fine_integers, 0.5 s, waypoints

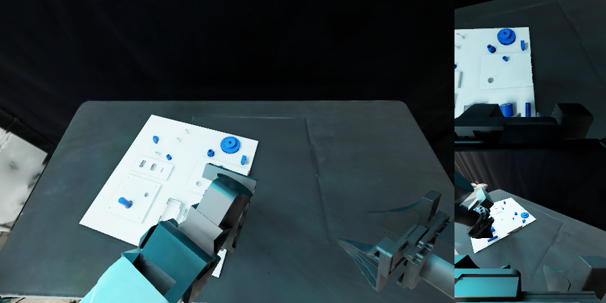R 298 -197 161, 69 50 -53, 58 -81 0, 73. L 316 43 58, 47 -19 -86, -35 -94 2, 35. Camera 238 19 530, 51 4 -86, 3 -100 -3
29774,-19749,16145,-23936,-7702,-13261,7328,31609,4310,5836,28801,-5171,7823,3491

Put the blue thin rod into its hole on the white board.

29790,-19739,16175,-23933,-7709,-13269,7328,31097,4484,2386,28914,-5189,7529,3494
